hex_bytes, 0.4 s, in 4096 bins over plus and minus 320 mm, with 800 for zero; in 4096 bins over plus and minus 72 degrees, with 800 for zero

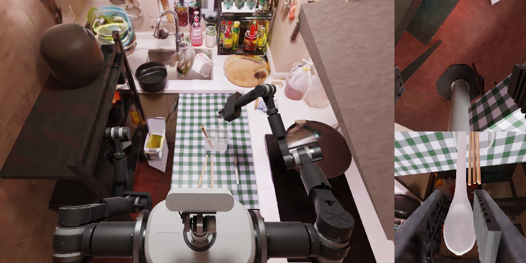R 117 1025 793, -58 80 14, -19 3 -98, 21. L -420 1212 613, 0 100 1, 76 -1 65, 80. Camera 1359, -1 83 56, 100 1 0

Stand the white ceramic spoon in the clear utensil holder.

A657F7A607ED7F880EFFF800800800800800800000
